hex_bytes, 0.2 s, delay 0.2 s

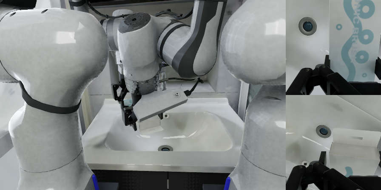R 2 306 581, 5 91 41, -91 21 -35, 89. L -55 303 715, 3 100 -8, -92 -1 -38, 72. Camera 375, -2 34 94, 100 5 0

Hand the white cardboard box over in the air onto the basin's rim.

7B96E885D80587F7F900076788C8327FB803873A16
